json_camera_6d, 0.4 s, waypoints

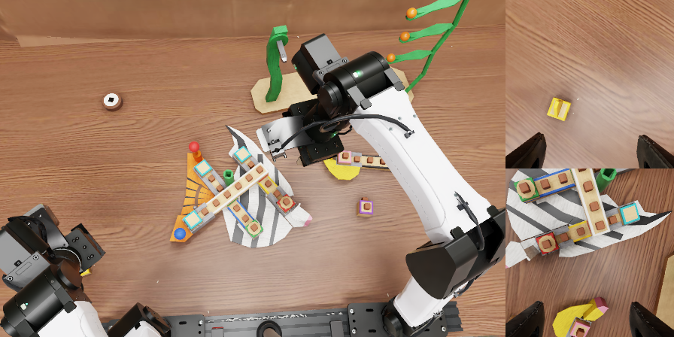R 83 -41 709, -27 30 91, -35 -91 20, 55. L -336 147 696, -30 -7 95, 79 -58 21, 60. Camera 888, 0 -34 -94
{"right": {"position": [0.083, -0.041, 0.709], "rotation": [-0.895, 0.268, -0.356, -0.353, -0.915, 0.198], "gripper": 0.055}, "left": {"position": [-0.336, 0.147, 0.696], "rotation": [-0.538, -0.810, -0.232, 0.786, -0.582, 0.209], "gripper": 0.060}}

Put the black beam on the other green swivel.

{"right": {"position": [0.239, -0.081, 0.734], "rotation": [-0.959, 0.087, -0.271, -0.147, -0.967, 0.209], "gripper": 0.056}, "left": {"position": [-0.336, 0.147, 0.696], "rotation": [-0.538, -0.811, -0.231, 0.786, -0.581, 0.209], "gripper": 0.060}}
